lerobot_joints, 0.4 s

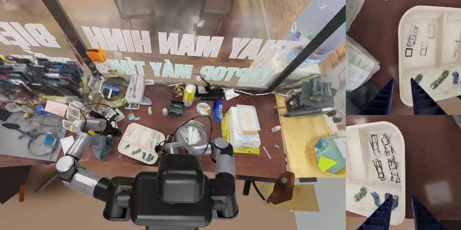R joints -59 -24 73 -118 -38 84 31, 243 74 74, 25 26 -93, -32 -89 -33, 33. L joints -32 76 -37 -85 96 68 100, 347 362 77, 5 -30 -95, -32 -91 27, 31. Camera 68 7 1322, 33 -1 -94, 2 -100 1
{"right_j1.pos": -59.5, "right_j2.pos": -23.7, "right_j3.pos": 73.3, "right_j4.pos": -117.8, "right_j5.pos": -37.7, "right_j6.pos": 84.3, "right_j7.pos": 31.5, "right_grip.pos": 32, "left_j1.pos": -32.1, "left_j2.pos": 76.4, "left_j3.pos": -37.4, "left_j4.pos": -84.7, "left_j5.pos": 95.9, "left_j6.pos": 68.5, "left_j7.pos": 100.1, "left_grip.pos": 30}

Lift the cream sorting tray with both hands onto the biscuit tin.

{"right_j1.pos": -59.2, "right_j2.pos": -23.6, "right_j3.pos": 73.6, "right_j4.pos": -117.4, "right_j5.pos": -37.4, "right_j6.pos": 83.9, "right_j7.pos": 31.3, "right_grip.pos": 31, "left_j1.pos": -31.9, "left_j2.pos": 75.8, "left_j3.pos": -37.6, "left_j4.pos": -83.8, "left_j5.pos": 95.8, "left_j6.pos": 68.1, "left_j7.pos": 100.9, "left_grip.pos": 29}
